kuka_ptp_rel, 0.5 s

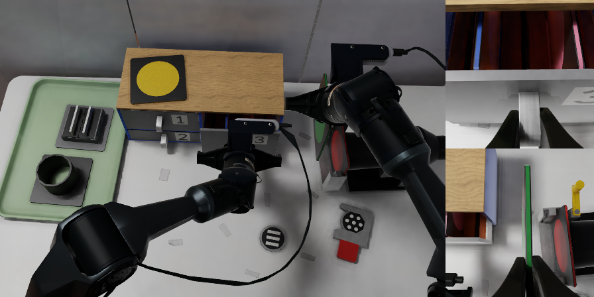R joints 25 94 -94 -16 67 29, 397 -175 296, 48 0 -88, 0 -100 0, 4. L joints -52 125 -85 60 40 -95, 406 -28 115, 71 -2 -70, -2 -100 1, 12. Camera -17 -7 956, 44 1 -90, 3 -100 0

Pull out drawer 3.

R: GRIP(0.0)
L: PTP_REL {A1 -8.48, A2 -6.00, A3 11.48, A4 3.08, A5 3.16, A6 -11.56}
L: GRIP(0.0)
